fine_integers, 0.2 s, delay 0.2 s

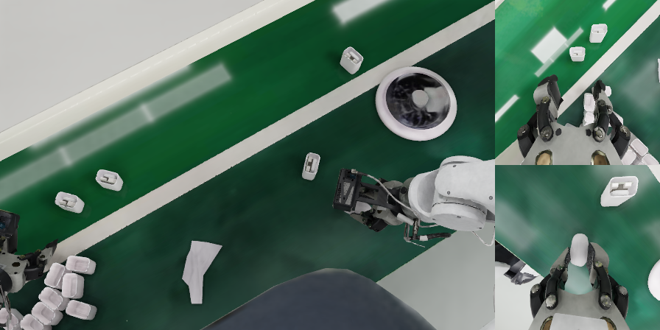R 273 -326 56, 36 35 -87, 70 -72 -1, 31. L 515 224 111, 50 -50 -71, -71 -71 0, 61. Camera 176 -19 1035, 27 -16 -95, -51 -86 0
27309,-32601,5635,-26484,-10703,-7056,3066,51479,22446,11086,24622,-10181,10094,6117

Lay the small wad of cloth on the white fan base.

27415,-32765,6339,-26482,-10813,-7084,1318,51478,22423,11066,24615,-10194,10091,6250
